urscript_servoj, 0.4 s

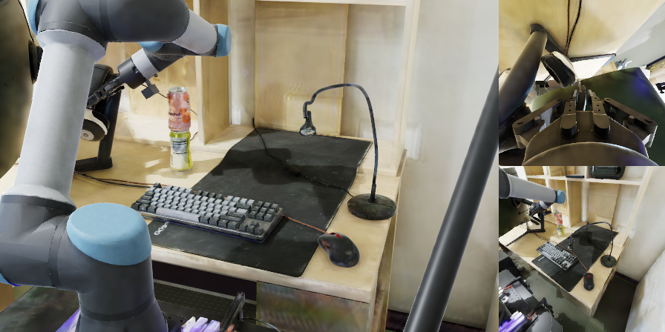R joints -170 -52 70 -83 -36 73, 591 447 231, -39 75 -54, -92 -34 20, 21. Camera -620 -460 660, 86 33 -39, 36 -93 0
servoj([-2.9605, -0.9071, 1.2256, -1.4479, -0.6341, 1.2769])
rq_move(191)

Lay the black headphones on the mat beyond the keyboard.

servoj([-2.9569, -0.9092, 1.2244, -1.4480, -0.6333, 1.2803])
rq_move(255)
